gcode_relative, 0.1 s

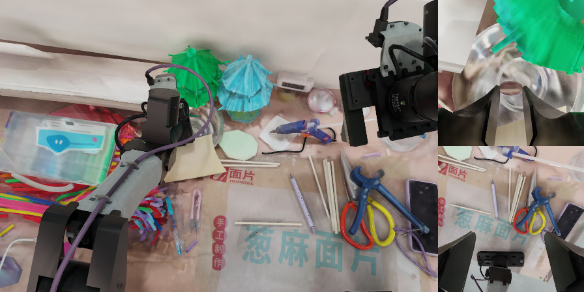R 283 -271 304, 46 2 -89, 1 -100 -2, 87. L 480 30 43, 71 -22 -67, -13 -97 18, 28. Camera 86 17 798, 40 -8 -91, -20 -98 0

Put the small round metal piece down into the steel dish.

T2 G91 G1 X0.7 Y-0.5 Z1.4 A-0.1 B-0.3 C0.0 S42.9
